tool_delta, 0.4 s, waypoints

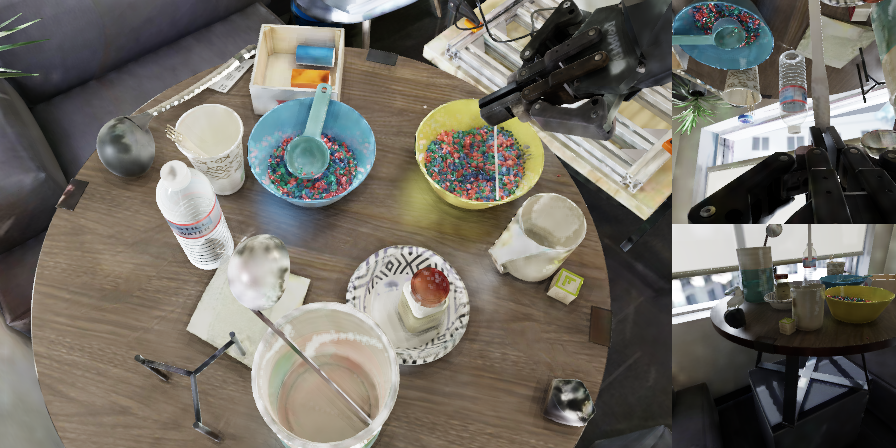R 138 371 308, -73 68 2, -3 -1 -100, 8. Camera 679, 0 89 47, 100 0 0

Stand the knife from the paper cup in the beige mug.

R569508454503500501492
